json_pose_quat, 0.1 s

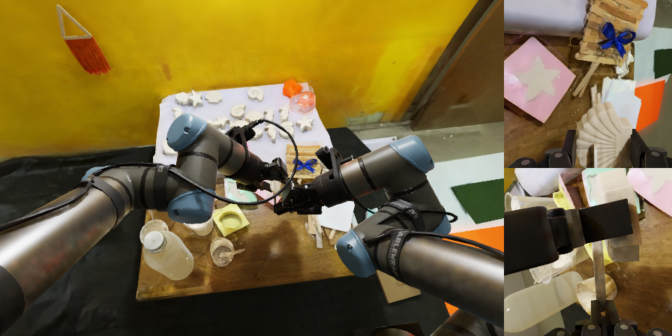R 353 -60 153, 0 77 -64, -21 -63 -75, 8. L 430 -69 134, 0 -64 -77, 0 -77 64, 47. Camera 128 33 732, 52 -6 -85, -11 -99 0
{"right": {"position": [0.353, -0.060, 0.153], "rotation": [0.422, -0.901, 0.094, 0.044], "gripper": 0.008}, "left": {"position": [0.430, -0.069, 0.134], "rotation": [0.342, 0.940, -0.001, -0.001], "gripper": 0.047}}

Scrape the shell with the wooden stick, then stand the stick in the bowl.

{"right": {"position": [0.362, -0.060, 0.153]}, "left": {"rotation": [0.342, 0.940, -0.001, -0.002], "gripper": 0.008}}
